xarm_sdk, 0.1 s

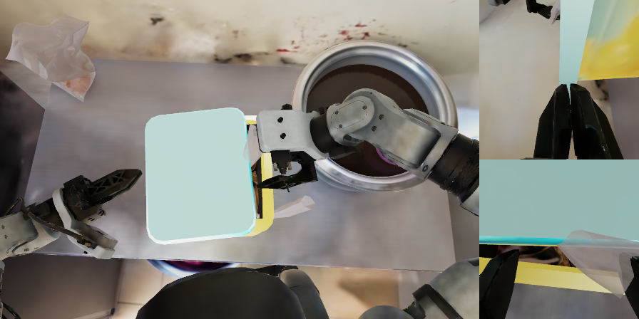R 265 -68 156, 6 70 -71, 100 -8 0, 71. L 280 121 147, 31 -95 0, -1 0 -100, 2. Camera 115 -7 662, 29 -6 -95, -19 -98 0
right.set_servo_cartesian([265.2, -67.6, 155.5, -179.6, -44.7, 84.9])
right.set_gripper_position(743)
left.set_servo_cartesian([279.9, 120.8, 146.8, -90.2, -0.3, -161.7])
left.set_gripper_position(23)

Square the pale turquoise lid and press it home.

right.set_servo_cartesian([264.7, -62.3, 156.4, -179.0, -45.2, 84.8])
right.set_gripper_position(746)
left.set_servo_cartesian([277.9, 113.3, 146.7, -90.0, -0.5, -162.1])
left.set_gripper_position(7)
